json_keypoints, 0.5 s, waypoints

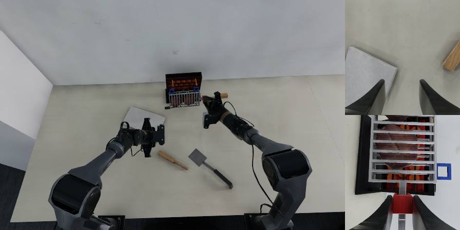R 508 -118 145, 82 47 -34, 37 3 93, 20. L 354 124 87, 33 -27 -91, -94 -1 -34, 35. Camera 33 26 915, 46 1 -89, -1 -100 -2
{"right": {"points": [409.9, -174.3, 186.2, 500.6, -118.9, 127.0, 515.3, -117.7, 163.9]}, "left": {"points": [314.8, 156.2, 196.1, 327.9, 123.4, 78.2, 379.9, 123.9, 96.7]}}

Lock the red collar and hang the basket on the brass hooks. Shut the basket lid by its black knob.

{"right": {"points": [420.6, -175.4, 182.2, 515.6, -120.7, 132.3, 523.0, -120.2, 150.9]}, "left": {"points": [314.7, 156.2, 196.1, 327.5, 123.4, 78.1, 380.3, 123.8, 96.9]}}
